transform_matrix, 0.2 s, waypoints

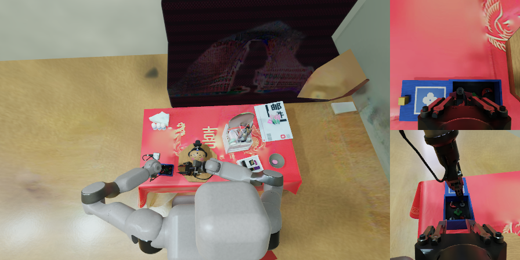R 360 165 103, 9 78 -61, 99 -13 -1, 37. L 397 288 47, 25 -2 -97, -11 -99 0, 13. Camera 37 33 1491, 41 0 -91, -3 -100 -2
right matrix: 0.089 0.992 0.093 0.360 0.608 -0.128 0.783 0.165 0.789 -0.013 -0.615 0.103; gripper: 0.037
left matrix: 0.964 -0.105 0.245 0.397 -0.103 -0.994 -0.022 0.288 0.246 -0.004 -0.969 0.047; gripper: 0.013

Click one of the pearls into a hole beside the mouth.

right matrix: 0.113 0.989 0.099 0.352 0.523 -0.144 0.840 0.146 0.845 -0.044 -0.534 0.131; gripper: 0.029
left matrix: 0.964 -0.109 0.243 0.397 -0.106 -0.994 -0.026 0.284 0.244 -0.001 -0.970 0.036; gripper: 0.012
